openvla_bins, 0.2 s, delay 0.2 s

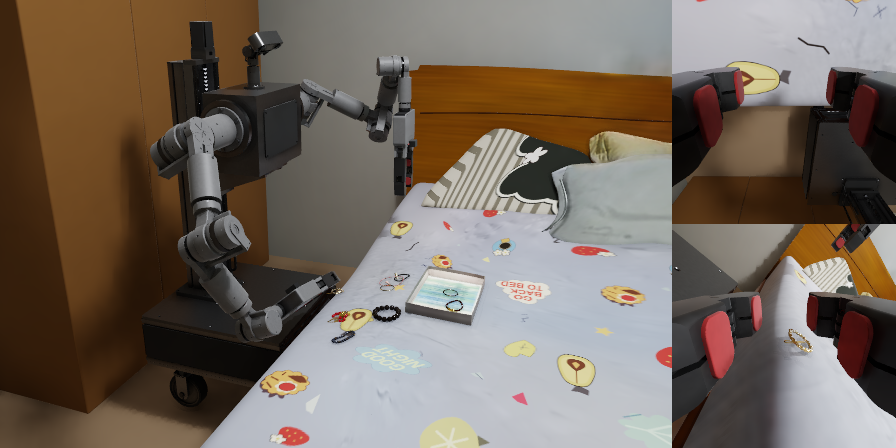R -33 196 1923, 45 -18 87, 70 -54 -47, 65. L 257 -139 2244, 3 95 31, -35 29 -89, 106. Base. Camera 1391, 0 -94 -34

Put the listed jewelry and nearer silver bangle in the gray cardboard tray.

131 131 128 128 128 128 153 128 128 128 128 128 128 255 128 128 128
